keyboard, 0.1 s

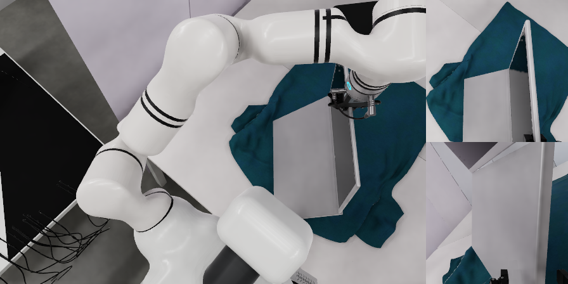R 225 950 167, 32 23 92, 77 50 -40, 63. L 270 582 324, 22 94 24, 98 -21 -6, 8. Camera 1048, 0 92 39, 100 0 0

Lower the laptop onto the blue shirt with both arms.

R> w3 L> x8
